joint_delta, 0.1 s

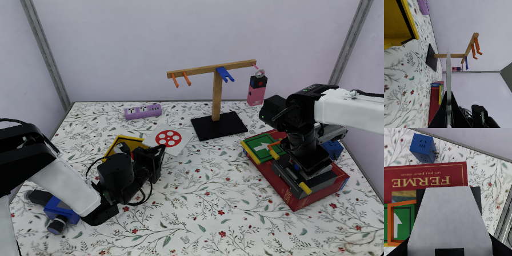R joints 34 97 78 -74 26 102, 281 -299 133, 20 -40 -89, -92 -40 -3, 70. L joints -49 107 32 72 -23 -91, 339 102 134, 89 -45 -5, 4 -4 100, 5. Camera -166 0 647, 76 2 -65, 1 -100 -1

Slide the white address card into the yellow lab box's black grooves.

R500500500500500500486 L509474480522479501495
